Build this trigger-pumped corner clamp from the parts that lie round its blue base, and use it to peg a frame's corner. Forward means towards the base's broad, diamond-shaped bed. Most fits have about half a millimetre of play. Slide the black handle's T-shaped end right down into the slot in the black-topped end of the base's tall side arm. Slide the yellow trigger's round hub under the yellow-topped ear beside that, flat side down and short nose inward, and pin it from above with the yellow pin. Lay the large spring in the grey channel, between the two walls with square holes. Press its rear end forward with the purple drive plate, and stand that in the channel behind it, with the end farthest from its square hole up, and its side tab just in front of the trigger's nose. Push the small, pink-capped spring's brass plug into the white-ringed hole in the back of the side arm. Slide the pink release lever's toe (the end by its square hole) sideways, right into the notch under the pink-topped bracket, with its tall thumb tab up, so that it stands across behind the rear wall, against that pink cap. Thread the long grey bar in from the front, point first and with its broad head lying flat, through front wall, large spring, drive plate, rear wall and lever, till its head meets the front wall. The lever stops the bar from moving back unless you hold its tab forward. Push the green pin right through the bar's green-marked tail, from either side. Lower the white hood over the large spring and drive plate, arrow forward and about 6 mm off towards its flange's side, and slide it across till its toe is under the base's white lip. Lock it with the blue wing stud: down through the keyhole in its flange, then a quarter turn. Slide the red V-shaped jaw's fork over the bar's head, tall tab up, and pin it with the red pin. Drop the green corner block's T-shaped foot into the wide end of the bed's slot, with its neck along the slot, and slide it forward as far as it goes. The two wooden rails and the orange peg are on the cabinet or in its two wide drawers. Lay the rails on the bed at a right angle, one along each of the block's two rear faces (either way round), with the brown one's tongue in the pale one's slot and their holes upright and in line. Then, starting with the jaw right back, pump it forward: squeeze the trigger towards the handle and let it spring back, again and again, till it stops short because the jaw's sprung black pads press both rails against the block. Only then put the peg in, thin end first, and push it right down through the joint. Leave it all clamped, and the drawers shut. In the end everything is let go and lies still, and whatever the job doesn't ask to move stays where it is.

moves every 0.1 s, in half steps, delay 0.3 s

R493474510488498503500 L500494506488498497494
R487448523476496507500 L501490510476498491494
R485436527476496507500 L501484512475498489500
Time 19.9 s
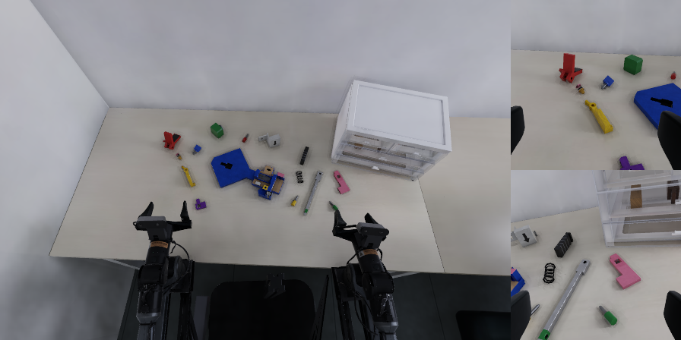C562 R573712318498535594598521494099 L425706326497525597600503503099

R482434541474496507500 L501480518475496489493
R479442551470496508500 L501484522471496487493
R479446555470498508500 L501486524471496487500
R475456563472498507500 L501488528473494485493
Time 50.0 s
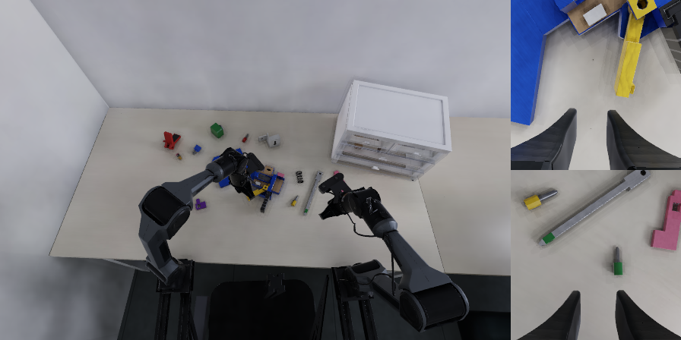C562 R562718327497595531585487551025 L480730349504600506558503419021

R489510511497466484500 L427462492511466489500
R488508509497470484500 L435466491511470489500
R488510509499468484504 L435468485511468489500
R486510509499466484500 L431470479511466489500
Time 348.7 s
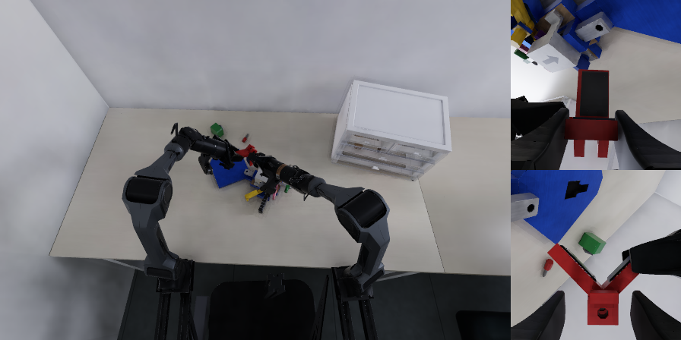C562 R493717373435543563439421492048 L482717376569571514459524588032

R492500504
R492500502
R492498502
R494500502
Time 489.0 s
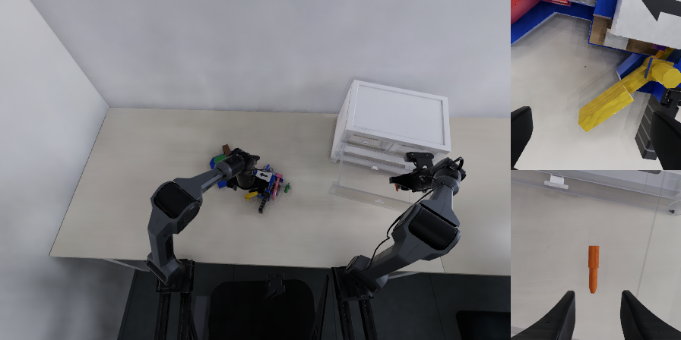C562 R627721344502597525600501491032 L488736347505600499597495477089

L514504491502516506500
L510502494502514506500
L508502494502512504500
L506502494500512504500
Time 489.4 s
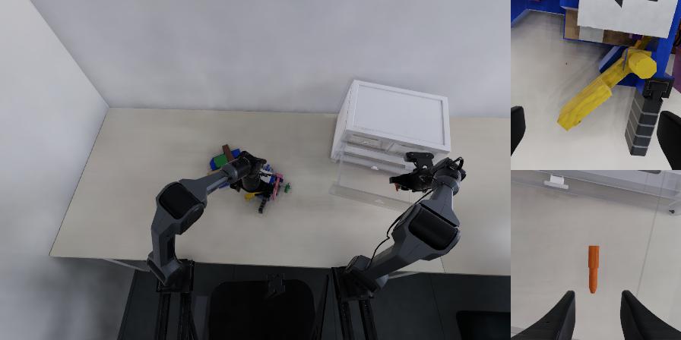C562 R627721344502597525600501491032 L492737345503600499595497470097

L508502496500512504500
L504500498500510504500
L498500498502506504500
L494498500502506504500
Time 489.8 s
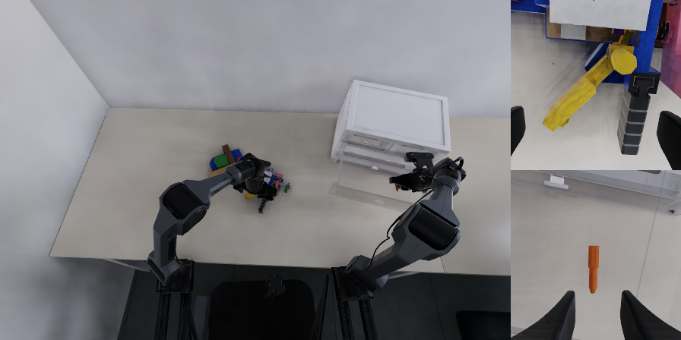C562 R627721344502597525600501491032 L495738344503600500594497465097

L492498500
L492498502
L492498502
L492498500
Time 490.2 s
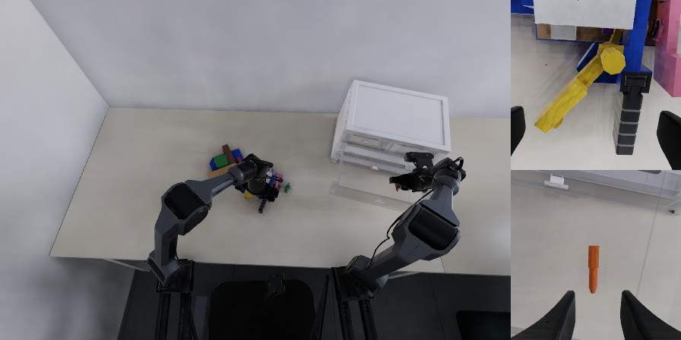C562 R627721344502597525600501491032 L496738343502600500593498463097

L494498500
hold
hold
hold
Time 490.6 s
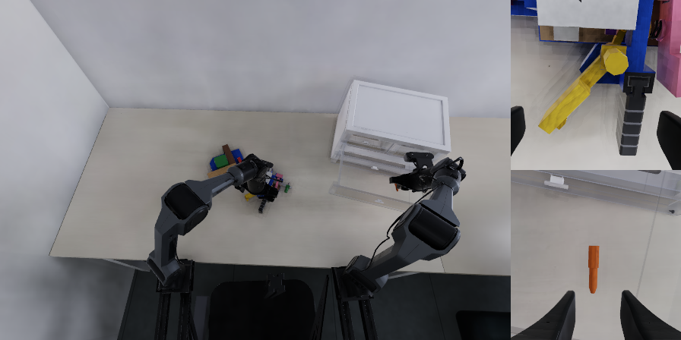C562 R627721344502597525600501491032 L496738343501600500592499462097

hold
L500510500
L500522500
L500530500
L502532500
L502532502
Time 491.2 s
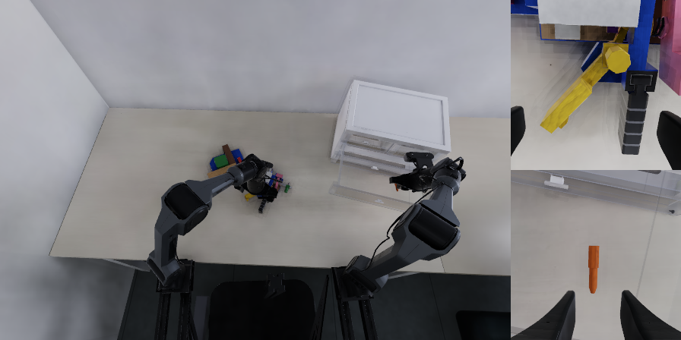C562 R627721344502597525600501491032 L495738343501600500592499461097

L504522502
L504522502
L502524502
L502528502
